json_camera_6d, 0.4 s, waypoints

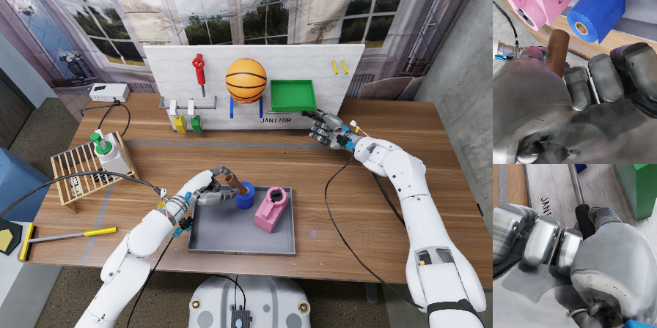R 204 -172 894, -87 -49 10, 0 -20 -98, 13, tips -51 -149 231, -54 -176 236, -27 -138 139, -6 -140 136, 14 -147 129. L -30 63 775, 85 20 49, -22 -70 67, 26, tips -59 139 236, -60 175 238, -27 136 142, -7 138 139, 12 145 130. Camera 853, -1 -52 -85
{"right": {"position": [0.204, -0.172, 0.894], "rotation": [-0.499, 0.850, -0.170, -0.002, -0.197, -0.980], "gripper": 0.013, "thumb": [-0.051, -0.149, 0.231], "index": [-0.054, -0.176, 0.236], "middle": [-0.027, -0.138, 0.139], "ring": [-0.006, -0.140, 0.136], "little": [0.014, -0.147, 0.129]}, "left": {"position": [-0.030, 0.063, 0.775], "rotation": [-0.484, 0.680, 0.551, -0.223, -0.705, 0.674], "gripper": 0.026, "thumb": [-0.059, 0.139, 0.236], "index": [-0.060, 0.175, 0.238], "middle": [-0.027, 0.136, 0.142], "ring": [-0.007, 0.138, 0.139], "little": [0.012, 0.145, 0.130]}}

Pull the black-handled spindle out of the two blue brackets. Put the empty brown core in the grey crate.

{"right": {"position": [0.204, -0.172, 0.894], "rotation": [-0.499, 0.850, -0.170, -0.002, -0.197, -0.980], "gripper": 0.000, "thumb": [-0.051, -0.149, 0.231], "index": [-0.054, -0.176, 0.236], "middle": [-0.027, -0.138, 0.139], "ring": [-0.006, -0.140, 0.136], "little": [0.014, -0.147, 0.129]}, "left": {"position": [-0.035, 0.144, 0.780], "rotation": [-0.789, 0.435, 0.434, -0.162, -0.829, 0.536], "gripper": 0.000, "thumb": [-0.059, 0.138, 0.236], "index": [-0.060, 0.175, 0.238], "middle": [-0.027, 0.136, 0.142], "ring": [-0.007, 0.138, 0.139], "little": [0.012, 0.145, 0.130]}}
